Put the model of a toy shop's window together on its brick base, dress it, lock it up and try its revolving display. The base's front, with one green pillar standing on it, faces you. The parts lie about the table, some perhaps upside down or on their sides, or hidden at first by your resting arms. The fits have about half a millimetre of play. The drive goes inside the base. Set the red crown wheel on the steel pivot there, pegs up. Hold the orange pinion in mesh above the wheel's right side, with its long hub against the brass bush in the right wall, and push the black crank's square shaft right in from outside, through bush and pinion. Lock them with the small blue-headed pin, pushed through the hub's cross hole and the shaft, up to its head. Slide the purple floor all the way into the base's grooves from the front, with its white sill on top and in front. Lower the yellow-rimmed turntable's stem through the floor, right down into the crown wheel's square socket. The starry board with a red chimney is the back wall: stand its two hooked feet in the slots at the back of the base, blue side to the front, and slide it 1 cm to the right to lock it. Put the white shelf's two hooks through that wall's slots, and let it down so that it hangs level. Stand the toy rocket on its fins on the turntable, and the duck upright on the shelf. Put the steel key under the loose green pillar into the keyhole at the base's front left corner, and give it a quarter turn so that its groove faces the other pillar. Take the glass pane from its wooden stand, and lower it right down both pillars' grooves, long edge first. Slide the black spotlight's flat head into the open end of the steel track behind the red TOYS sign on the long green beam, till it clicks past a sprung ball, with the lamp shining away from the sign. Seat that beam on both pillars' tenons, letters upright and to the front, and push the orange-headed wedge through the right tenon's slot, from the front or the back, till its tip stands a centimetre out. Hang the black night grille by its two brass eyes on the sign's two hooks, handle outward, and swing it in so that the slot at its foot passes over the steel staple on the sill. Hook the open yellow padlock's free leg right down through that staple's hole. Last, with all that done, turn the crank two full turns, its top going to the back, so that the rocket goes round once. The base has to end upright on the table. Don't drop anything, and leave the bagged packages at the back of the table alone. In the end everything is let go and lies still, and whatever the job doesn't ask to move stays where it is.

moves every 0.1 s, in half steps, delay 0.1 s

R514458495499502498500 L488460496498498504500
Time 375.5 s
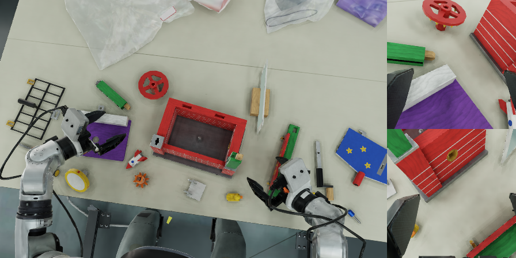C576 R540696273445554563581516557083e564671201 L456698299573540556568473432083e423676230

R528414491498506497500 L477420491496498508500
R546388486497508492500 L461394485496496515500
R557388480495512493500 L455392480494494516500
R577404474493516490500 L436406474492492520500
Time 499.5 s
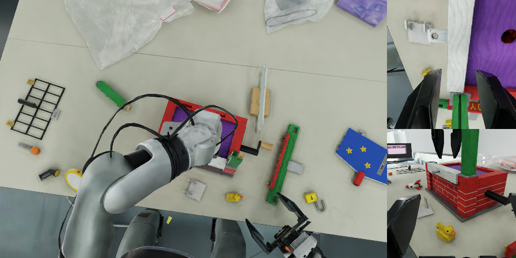C576 R537687252436487576576497564082e545678180 L509682279504600491525507597031e476615257

L499494460471486493500
L501492458467484491500
L501488451462480490500
L501486448459478489500
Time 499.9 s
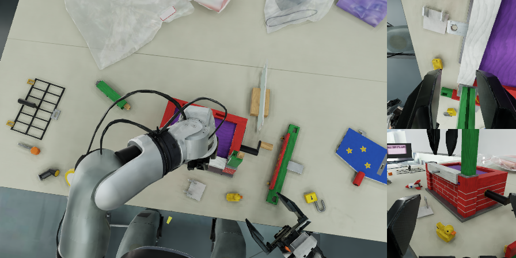C576 R537687252436487576576497564082e545678180 L509681274512597477515521597031e473615259

L504480449458476488500
L503480447456476489500
L503476447456476489500
L503474447456476489500
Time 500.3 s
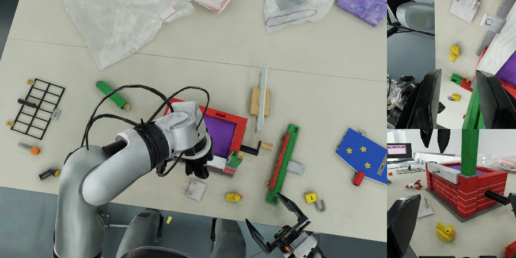C576 R537687252436487576576497564082e545678180 L509677269524589461501540592031e468615260

L504474449456476489500
L505472451454476490500
L507470454454476490500
L506468455454476490500
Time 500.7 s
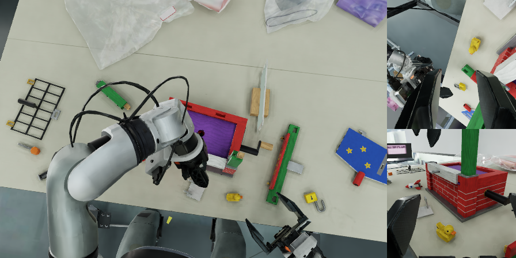C576 R537687252436487576576497564082e545678180 L509673264536578449489558581031e464616261

L505468458454474490500
L503466459454474490500
L504468463457474491500
L503468466457474491500
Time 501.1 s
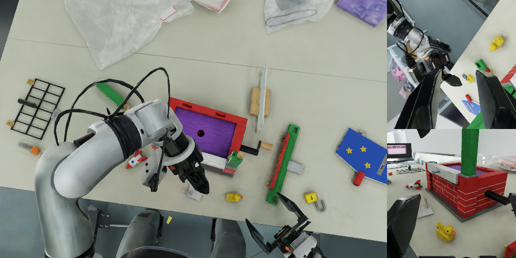C576 R537687252436487576576497564082e545678180 L509669261550564441480574564031e459616262

L502468467456476492500
L501468470456476492500
L501468473456474492500
L500468476456474492500
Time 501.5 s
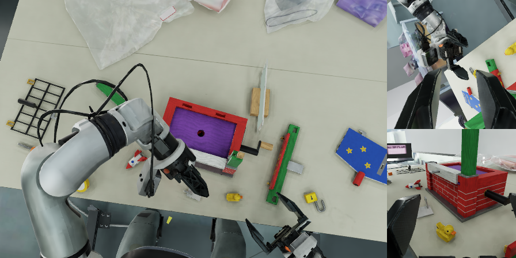C576 R537687252436487576576497564082e545678180 L508665258563549440474586543031e454617262

L499468477456474492500
L498470479457474493500
L496470483457472493500e458516499
L495472486457472493500e456518499
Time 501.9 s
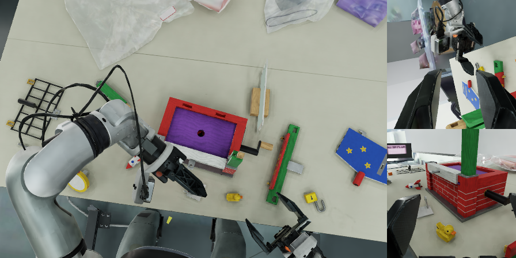C576 R537687252436487576576497564082e545678180 L506662258574536444470593520031e448618261

L495470486457474491500
L497470485457476491500
L490474490457474491500
L488478493456472492500
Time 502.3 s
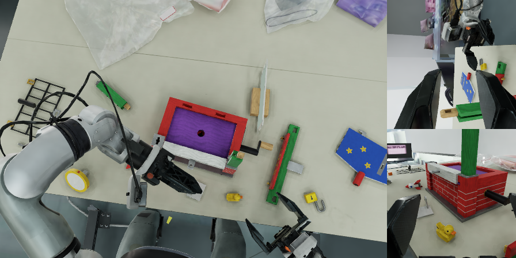C576 R537687252436487576576497564082e545678180 L504659258585523452471596495031e440620260

L487480495458472492500e451524485
L488482496458472492500e447528483
L486478497459472489500
L488480496462474490500
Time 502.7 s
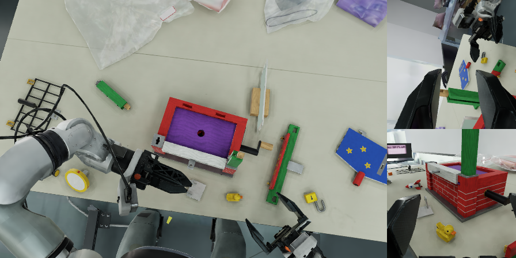C576 R537687252436487576576497564082e545678180 L500659260593515465475593472031e433623257

L480488499461472493500
L477492501461470493500e455524466
L473494504461470493500e451530461
L473494506463468492500
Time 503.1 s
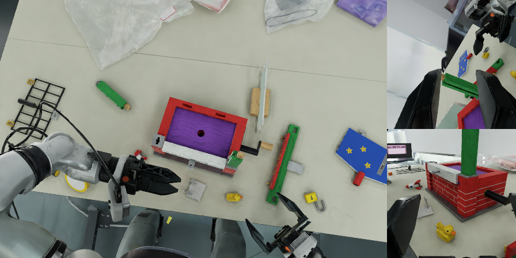C576 R537687252436487576576497564082e545678180 L494660261598509481483585451031e426626252

L473494504466472492540
L469502504464470493540
L465506505463470492532
L462508504463468492513e468526442
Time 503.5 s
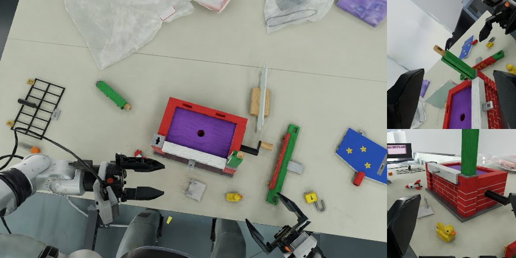C576 R537687252436487576576497564082e545678180 L486662264600507503497573432072e418630241

L458512502464468493500e472524437
L457510505468468493500
L457510505474470494500
L453514506474468494500
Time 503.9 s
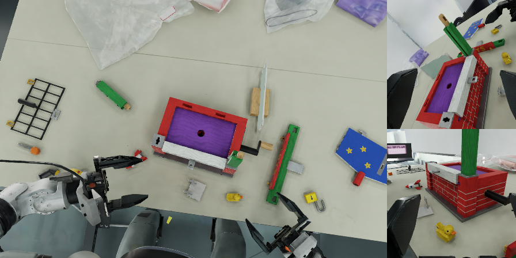C576 R537687252436487576576497564082e545678180 L477667264597510522512559420076e414633231

L443522502471466496500
L441526502472464498500
L438528501473464496500e502484482
L437530500474464498500e504482499
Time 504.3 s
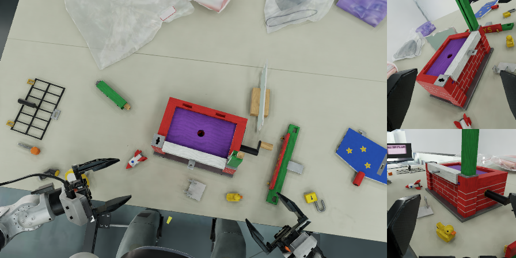C576 R537687252436487576576497564082e545678180 L465674264589518541530546416076e413633224

L462514502486478497500
L462508504493478497500
L452518501489474498500
L454524497484476499500
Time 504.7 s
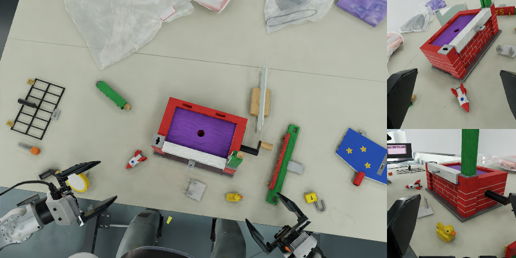C576 R537687252436487576576497564082e545678180 L456679265582523552541539418076e413631223

L452528494484476501500
L445532494484472501500e501500526
L446530496486472500500e501502530
L450532491487474502500
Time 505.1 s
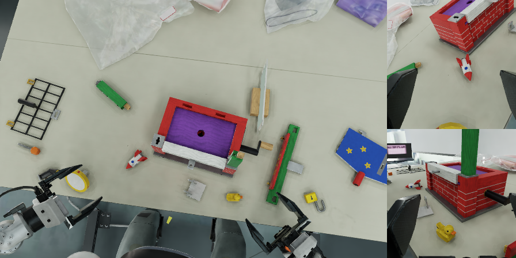C576 R537687252436487576576497564082e545678180 L446686262573533560551532420076e413632226

L446528498492472503500
L444538490486472505500
L464524490489482502500
L469516494494484502500
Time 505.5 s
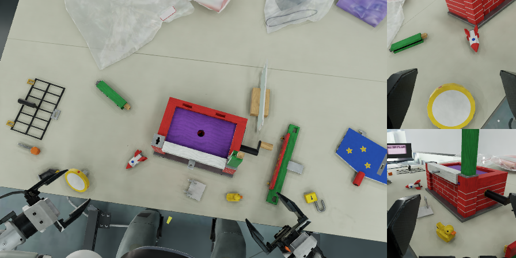C576 R537687252436487576576497564082e545678180 L437691262563539567559531426076e413635231

L471518493494484502500
L470524489491484501500
L474518491493486500500
L480514492493488500500
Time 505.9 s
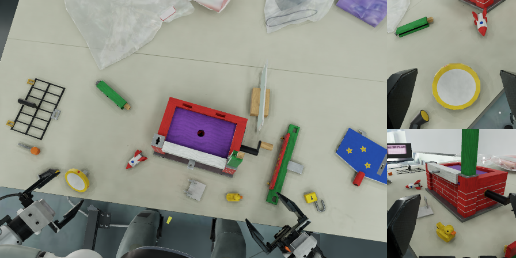C576 R537687252436487576576497564082e545678180 L433694262558541570563531429076e413637234

L483510492496488501500e497506492
L484510494496488501500
L484508501497488499500
L485504510502490499500
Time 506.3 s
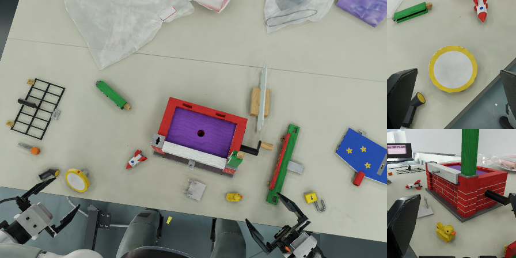C576 R537687252436487576576497564082e545678180 L430697261555544570565531430076e413639234

L484508499497488499500
L489504495497490499500
L494502495496492498500
L495502493496494498500
